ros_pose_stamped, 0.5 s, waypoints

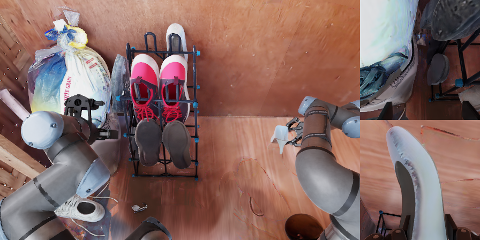R 538 -465 143, -4 70 -71, -98 -18 -12, 47. L 378 272 411, 48 -1 -88, -1 -100 1, 88. Camera -3 0 1065, 56 1 -83, 3 -100 0
right_pose: {position: {x: 0.5376, y: -0.4649, z: 0.1428}, orientation: {x: -0.725, y: 0.575, z: 0.251, w: 0.284}}
right_gripper: {position: 0.0471}
left_pose: {position: {x: 0.3778, y: 0.2717, z: 0.4109}, orientation: {x: 0.969, y: -0.001, z: 0.245, w: 0.007}}
left_gripper: {position: 0.0876}

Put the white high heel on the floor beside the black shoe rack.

right_pose: {position: {x: 0.5761, y: -0.4093, z: 0.1038}, orientation: {x: -0.813, y: 0.314, z: 0.123, w: 0.475}}
right_gripper: {position: 0.0079}
